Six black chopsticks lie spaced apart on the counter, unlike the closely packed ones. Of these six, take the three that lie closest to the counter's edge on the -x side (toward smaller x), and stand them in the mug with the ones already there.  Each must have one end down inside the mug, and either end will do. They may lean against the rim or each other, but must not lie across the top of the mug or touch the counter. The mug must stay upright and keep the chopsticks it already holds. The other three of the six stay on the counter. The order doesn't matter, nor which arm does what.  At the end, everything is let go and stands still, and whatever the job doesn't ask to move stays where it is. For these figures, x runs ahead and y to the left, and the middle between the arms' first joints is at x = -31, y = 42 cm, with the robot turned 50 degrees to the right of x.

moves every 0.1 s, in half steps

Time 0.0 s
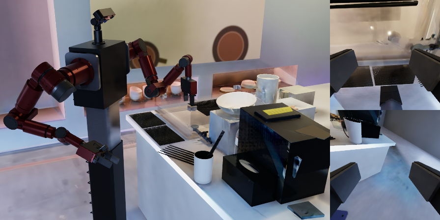C520 R446692600588537469479472406078e321659645 L541689798504600499538497407078e493666798

R509498507504498499500 L500486500
R516498514506498500500 L501474497
R534494528512494498500 L504446482501506497500
R552492543518490498500e517526413 L504422469502510495500
R566488553522486496500e535536396 L504422435505518492500e516450437
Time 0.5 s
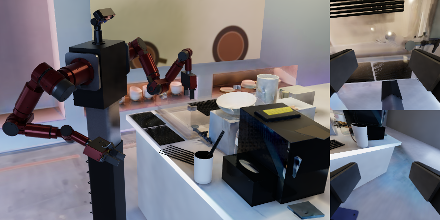C520 R455691607589540478483485403078e325663634 L541676793506600501532499405078e497660793

R573484561523484494500 L500430406507524489500e499450420
R575484560526486495500 L487454388504530488500
R575484560526486495500 L479474384504534488500
R577480559523486494500 L469494386502536489500
R577482559526486495500 L466506387500536487500
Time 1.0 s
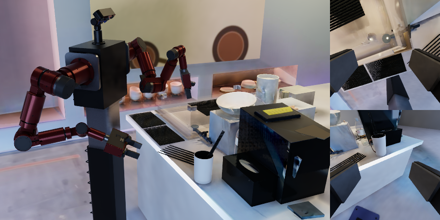C520 R475688624592539500496511401078e343674617 L537668763519598502503501400078e491655777

R577482559526486495500 L461518391500538487500
R574484558526486495500 L455526393498540488500
R568484554523488494500 L454538397497540491500
R564484549521490494500 L458546400497538491500
R551488541518492498500 L458552402496538489500
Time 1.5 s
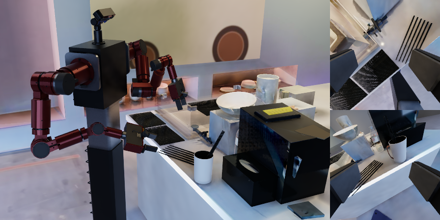C520 R493685639592533519508533406078e363680612 L526676734530595489466500406078e479661773

R541490532514494497500 L461556404494538489500e492530524
R527494522509496497500 L466554412495534493500e506522528
R515496512504496499500e519498487 L477550423499530492500
R506498506e512498485 L479540435497524492500
L480530452498518494500
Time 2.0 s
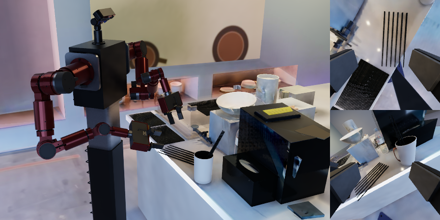C520 R498684643592531525512538408078e369681611 L518689712532592476441499419078e477666777

L485520469501510497500
L492512484500506500500
L497504491
hold
hold
hold
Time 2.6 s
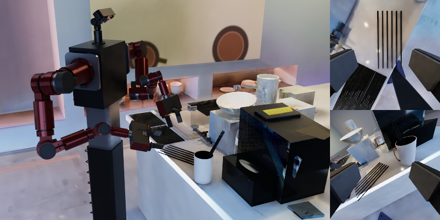C520 R498684643592531525512538408078e369681611 L517691708531591474438499422078e476667777

L497508492501500497484
L495516487501500497484
L488536472500498500479
L481552458499498498482
L476568451499500496477
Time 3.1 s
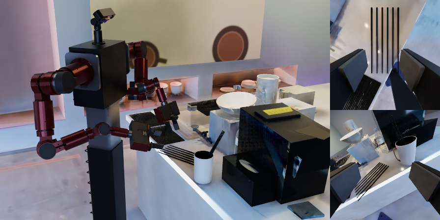C520 R498684643592531525512538408078e369681611 L514700701534590474438500421042e473667776

L475578447496500495482
L477574453494500494478
L479572461495502493482
L485560469496502495494
L491548480497500497500e468506494
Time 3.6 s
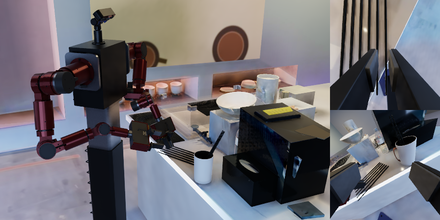C520 R498684643592531525512538408078e369681611 L510718689539587469438500422015e469669776

L495534491e468506493
L490524497
L497510499
hold
hold
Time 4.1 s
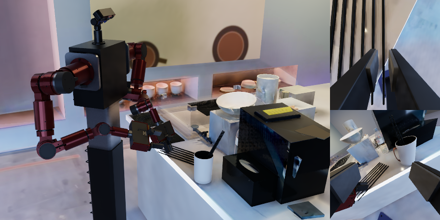C520 R498684643592531525512538408078e369681611 L509722688539587469438500422014e465670776

hold
L500504500
L500508500
L501516502
L499524503
L499522503e485504499
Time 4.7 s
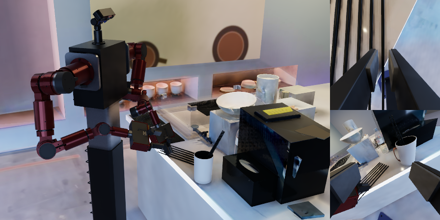C520 R498684643592531525512538408078e369681611 L509726689539586469438500422014e465670776

L499518503e485502499
L496512501
L501506502
L501504502500500500486
L500502500500500500486
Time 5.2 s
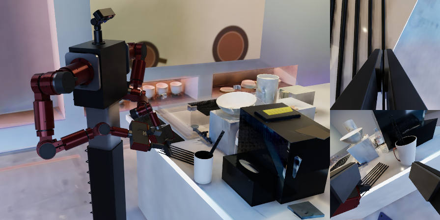C520 R498684643592531525512538408078e370681611 L508728689539587469438500422003e463671776

hold
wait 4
R509500507504500501490 L503486501497502497499
R518498515508498499490 L504472501494504496499
R539490533516492496486 L522450503484512486499
R557488547520490497488 L537428503473520478499
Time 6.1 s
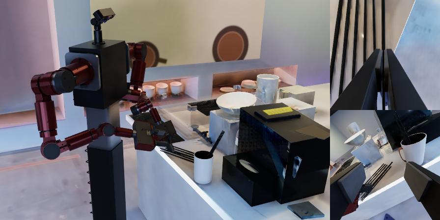C520 R504683648591527531515547413060e376681611 L512719688543580457432497426003e464675783

R574482558525488497486 L551428511463528469499e493552592
R582480568530484495489 L562428514455532463499e497550610
R577480561528486494486 L556444520458528466499
R571484555524488496489 L555446518462526467499
R559486547519490495486 L546460515471522472499
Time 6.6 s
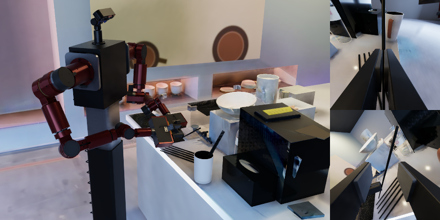C520 R524680665587514548527566430035e397679611 L526699689545539419413496450002e468684807

R547488536514492497489 L539470514477516478499e518502544
R530490523510494498500 L525482510486510486499e506502523
R518494515 L515492507493506492499
R509498507 L507496502
R501498504
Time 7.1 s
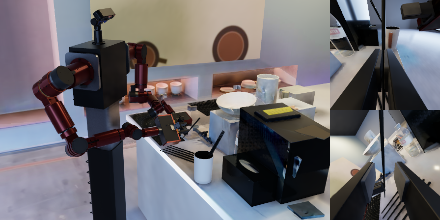C520 R530678669585510551530570436029e405676611 L531695691541526413410500457002e471684813

hold
hold
R508498505
R515500512
R529500521
R542500529499500498500
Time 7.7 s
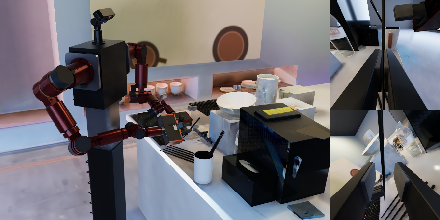C520 R534679672585510551530570436029e409675614 L531695691541526413410500457002e471684813

R540498528499498498492
R532500524499498498492
R523500515499500498492
R512498510500500500493
R506498504500500500482
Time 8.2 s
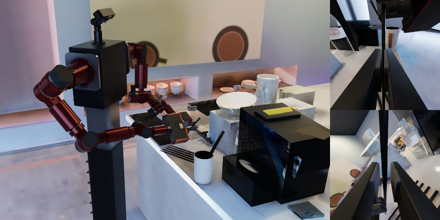C520 R541679677585509551531570436010e416673618 L531695691541526413410500457002e471684813

R503498501500500500484
hold
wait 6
L500500500500500500514
L500500500500500500511
hold
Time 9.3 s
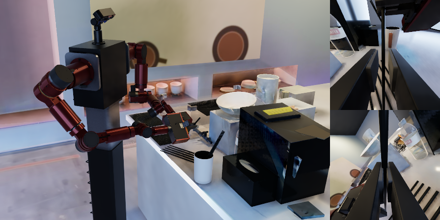C520 R541679677585510551531570435004e416673618 L531695691541526413410500457014e471684813

hold
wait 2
R504492492493500498496
R507484485487502498496
R512456468475504496496 L496506501505498507500
R514432457466504495496 L492514503512498515500
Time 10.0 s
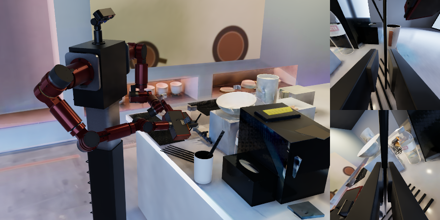C520 R543673672586516548531559425004e418670615 L530697691541530414410498456014e472683811

R518412443461504493496 L485526501527496527500
R517400434456506490496 L479536501539492537500
R519404423452506490496 L467538497544484539500e502480412
R520412414450506491496 L458550496552474543500e466476372
R524434408456506490496 L448546485545468535500
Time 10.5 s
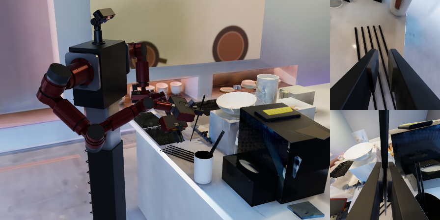C520 R547651653590528534529520406004e427657601 L522711693534576444423489437013e476677795

R526452408461506491496 L450540484542466521500
R524480419471504496496 L457540488533474514500
R523498434482502498496 L466536487522480507500e467466431
R516506456490502497496e499496492 L479530495514488503500e474478458
R509506473496502499496e497502499 L487520494506496504500
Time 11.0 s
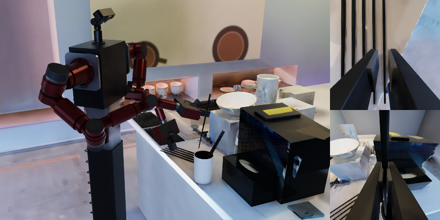C520 R553647636592531526527500404004e429648593 L514722692534590472438499422013e469668776

R503506490 L497510499
hold
hold
hold
R500510500
R500520500
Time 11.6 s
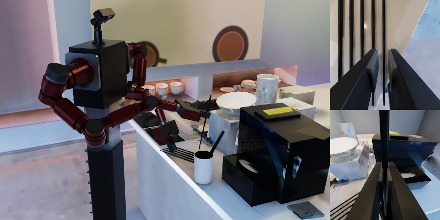C520 R553649635592531525527500404004e428650593 L514723692534590473438500421013e469668775

R500546500
R500566500
R498584501 L500504500
R498592501 L500508500
R498590501 L498518501
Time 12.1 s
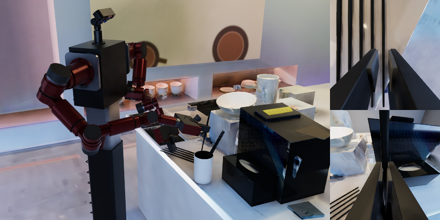C520 R553668635592530525527500404004e424657597 L514724691534590472438499421013e469668775

R498584501 L499524503
R499566503e490516512 L499522503
R499554503e493510509 L499518503
R499536498 L501512502
R498522501 L501508502
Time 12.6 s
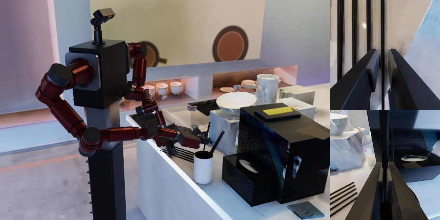C520 R553682635592531525527500404004e422662601 L513728692534590473438499421013e469668775

R500508500500500500514 L501504502500500500487
R500502500500500500512 L501502502500500500487
hold
hold
hold
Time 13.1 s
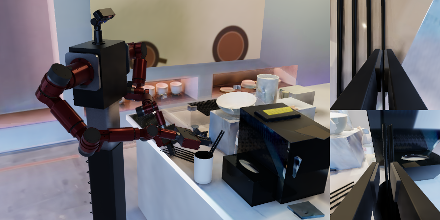C520 R553683635592531525527500404016e421662601 L513728692534590472438499421003e469669776

hold
R485496499 L502486499497502497498
R471492498502500499500 L504472499496504495498
R443486514520498501500 L516446498484512486498
R419480534534496505500 L530424495470520477498
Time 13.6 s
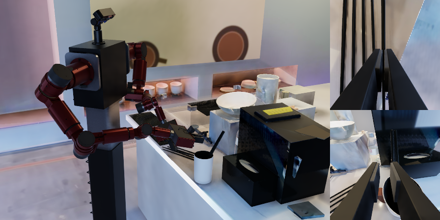C520 R546680637591529528528506404016e416665599 L515721691538586465434498425003e469671779

R422488562550494509504 L540424500461528469498
R436494589565492510500 L549420499457532464498e493548594
R456500595564492511506 L549432506460530466498e488538585
R469506592559492511505 L542444504461526467498
R482504579545494507505 L536458506469520473498
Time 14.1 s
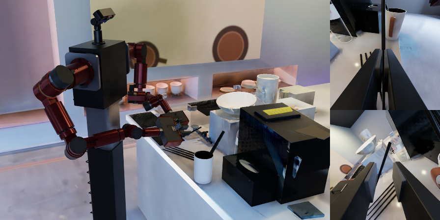C520 R531678660586515548531560426025e406673604 L528698689543545422414497450003e470682803

R488506566534496507500 L530472506478518480498
R494502547523498504500 L522480503484512486498
R496502529510498503500 L515490505493506492498e500502513
R498500513 L505494502e494502502
hold
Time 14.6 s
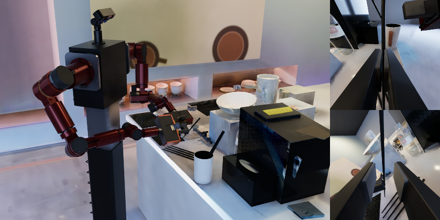C520 R530678669585510552531571436027e405676611 L532694689540533415409500457003e473683810

hold
hold
R506500506
R515500512
R529498521
R542500529499500498500
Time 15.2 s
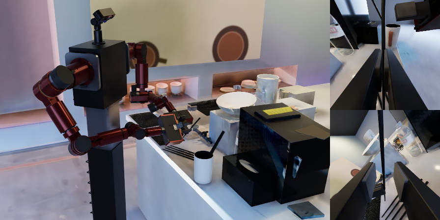C520 R534679672585510551530571436027e409675613 L532694689540533415409500457003e473683810

R541500530499500498493
R532500524497500499493 Le490502495
R523498515499500498492 Le487502494
R514498510500500500494
R506500506500500500482
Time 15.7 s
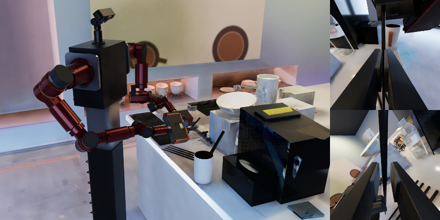C520 R541679677585510551531570436010e416673618 L532693689540533414410500457003e472683809

R501498502500500500483
hold
hold
hold
L500500500500500500514
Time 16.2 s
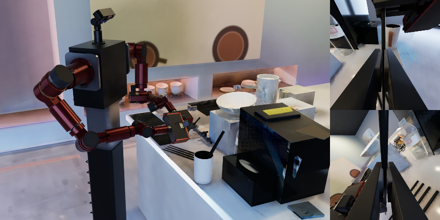C520 R541679677585510551531570435004e416673619 L532693689540533414409500458007e472683809

L500500500500500500511
hold
hold
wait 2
R504492492493500498496
R507484485489502498496
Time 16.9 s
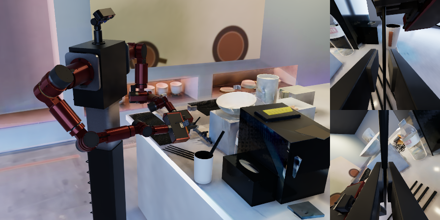C520 R541678677585511551531569434004e416673618 L532693689540533414409500458014e472683809

R514456467477504496496 L501506502504500505500
R516432456466504495496 L499512503509500512500
R518410443459504493496 L496522506519498523500
R517400434456506490496 L493532509529496532500
R519402423454506489496 L488532509536492536500
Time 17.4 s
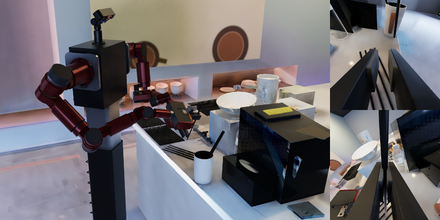C520 R545659662588524540529538412004e423664608 L530702692533557425412489453014e479679804

R523410415452504490496 L486536507542488540500
R526434408456506490496 L477538502543480536500e496462401
R527456405459506493496 L473542501544474529500e477458389
R525482421471504496496 L462542495539472520500
R523496434482504496496e501482480 L463540498538472510500
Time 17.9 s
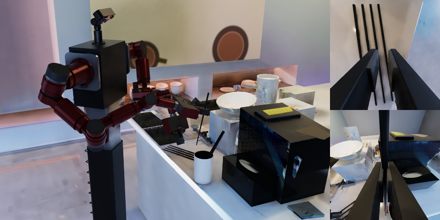C520 R552647640591530527527504404004e429650594 L523716695525590464430491429014e479669782

R514506457491502499496e499492492 L468538499527478505500
R508506476 L475534496518484502500
R506504487 L485528499511490502500
L495516498504496501500
L500506500
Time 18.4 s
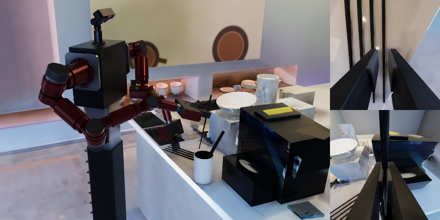C520 R554648635592531526527501404004e429649593 L518723695527594479438500421013e476663773

hold
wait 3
R500510500
R500520500
R498544501
R498564501
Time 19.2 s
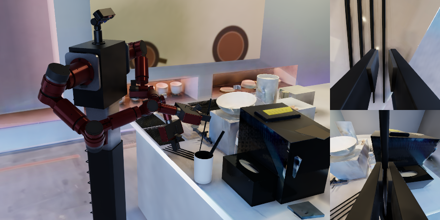C520 R554654635592530526527501404004e427652594 L518723695527594479438500421013e476663773

R498584501 L500504500
R499594503 L500510500
R499590503e485526516 L502518499
R498582501e488520513 L502522499
R499568496 L502518499
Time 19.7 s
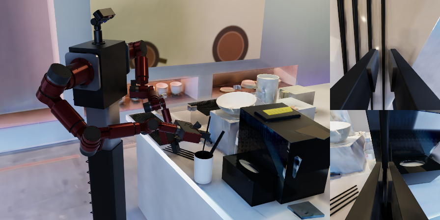C520 R554676634592530526527501404004e423659599 L519727695527594479438500421013e476663773

R498554501 L502516499
R499534503 L502510499
R499520503 L502506499
R500510500498500501514 L500502500500500500487
R500504500498500501512 L500500500500500500487
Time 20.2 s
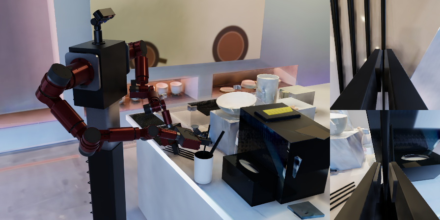C520 R554683635592531526527501404014e422662602 L519729695527594479438500421003e477663773

hold
hold
hold
hold
R485494499 L502486499497502499498
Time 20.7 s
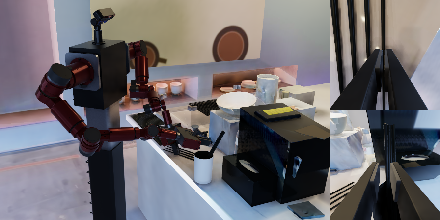C520 R553682635592531526527500404016e421663601 L519728694527594478438500422003e477664774

R471490496502500499500 L504470499494504496498
R443486512520498501500 L512444493482512485498
R419480534534496505500 L519424489473520478498
R423488564550494509504 L529420492464526471498
R435494590564492511500 L536412487455532463498
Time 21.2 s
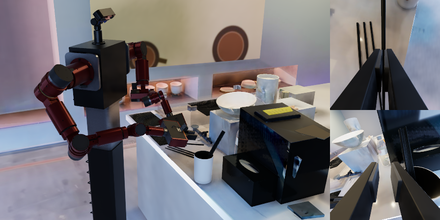C520 R537678646589525538530531410019e410669599 L525708690538577449424495435003e477673787

R454500595563492509506 L534428494457530464498e489546583
R469506592559494511505 L533440497462528467498e485536571
R481506581548494508505 L524456496468522476498
R488504568534496505500 L521470499476518481498
R493504545520498503500 L515480501484512486498
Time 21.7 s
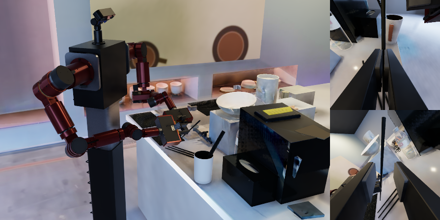C520 R530678667586511551531568434027e405676609 L531693688539545420410498456003e478680804

R494500530510498503500 L511490502492506490498e493506509
R497500514 L504496501e489504498
hold
hold
hold
R508500505
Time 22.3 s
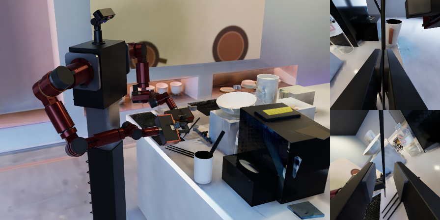C520 R530678670585510551530570436027e406676612 L532692688539542418410500457003e477680805

R516500509
R529500521499500498500
R542502529
R540500528497498499493 Le488502491
R534500524497498499493 Le486502490
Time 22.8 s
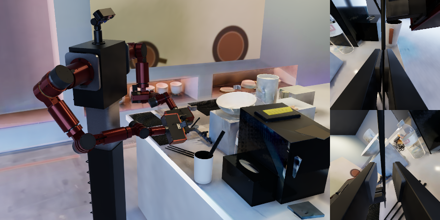C520 R538679675585510552531570435022e413674616 L532692688539542418410500457003e476681805

R523500515499500498492
R512498510499500498494
R506500504500500500482
R503500501500500500483
hold
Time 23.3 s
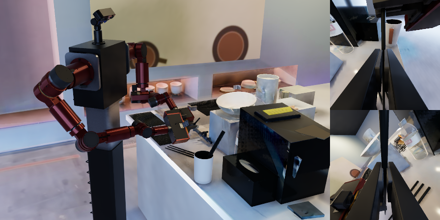C520 R541679677585509552531570435004e416673618 L532692688539542418410500457003e475681805

hold
hold
L499500498500500500514
L500500500500500500511
hold
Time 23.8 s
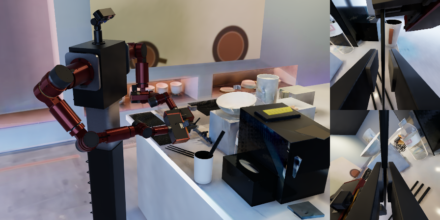C520 R541679677585509551531569435004e416673618 L532692688539542418410500457014e475681804

hold
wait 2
R504492492494502500496
R507482485487502498496
R513454470477502496496 L495492508500500500507
R515432454468504494496 L492486518500500500507
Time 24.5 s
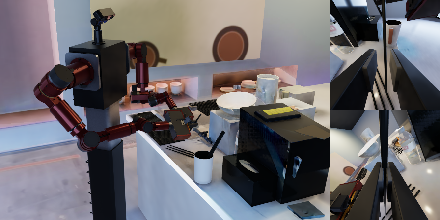C520 R543673672586516548531559426004e418670616 L532691689539542418410500457020e474681806

R517410441461506493496 L482474538500500500510e480512522
R517400434454506491496 L474464556500500500508e473516531
R520402425454506489496 L474466552499500503510
R521410416454506491496 L478472544500500500508
R524432408457506492496 L486480531500500500510
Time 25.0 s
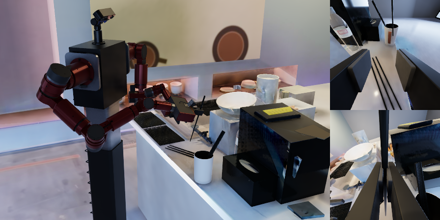C520 R548650652590528534529521407004e427658602 L526683701539542418410500457039e470684813

R528456407461504491496 L490490519500500500508
R526482420471504496496 L496494508
R522498432482504498496
R516504456490502497496 Le488502491
R509506473 Le486502490
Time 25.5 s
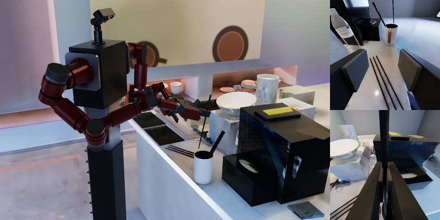C520 R553647636592530526527502404004e429649593 L525682703539542418410501457044e469684813

R505504490
hold
hold
hold
hold
